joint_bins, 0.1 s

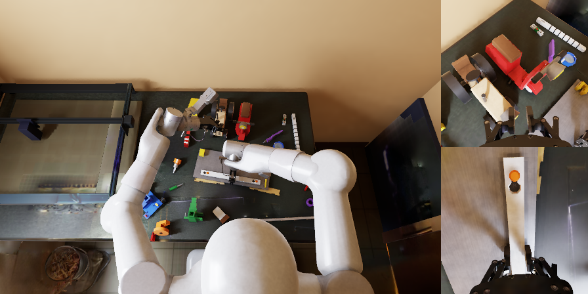R joints 92 1 -127 -65 -107 -52 -33, 437 2 28, -3 0 -100, -98 18 3, 20. L joints -60 24 52 -60 -38 47 -39, 617 63 161, 37 -63 -68, -75 -63 18, 17. Camera 36 52 1191, 42 0 -91, 0 -100 0

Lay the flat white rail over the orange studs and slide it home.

128 128 128 128 128 128 128 0 128 128 128 128 128 128 128 63
